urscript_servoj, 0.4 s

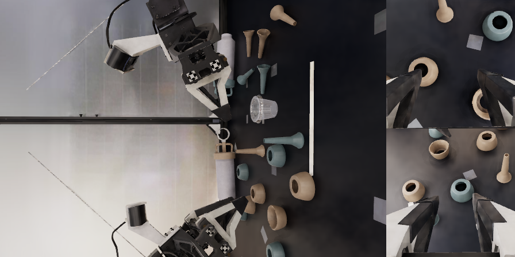R joints -7 7 48 11 -28 3, 75 -13 100, 18 87 -46, 94 -29 -17, 32. L joints 21 -8 58 6 1 1, 127 142 66, 23 -59 -77, -96 -27 -8, 53. Camera -311 7 198, 99 2 -14, -14 0 -99
servoj([-0.1266, 0.1217, 0.8333, 0.1954, -0.4816, 0.0511]) # right
rq_move(115) # right
servoj([0.3695, -0.1412, 1.0041, 0.1088, 0.0217, 0.0162]) # left
rq_move(22) # left

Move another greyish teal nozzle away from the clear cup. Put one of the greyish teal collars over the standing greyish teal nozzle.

servoj([-0.2635, 0.0299, 0.7309, 0.0819, 0.0357, 0.1122]) # right
rq_move(113) # right
servoj([0.3407, -0.2174, 0.9037, 0.0591, 0.5481, 0.0415]) # left
rq_move(19) # left
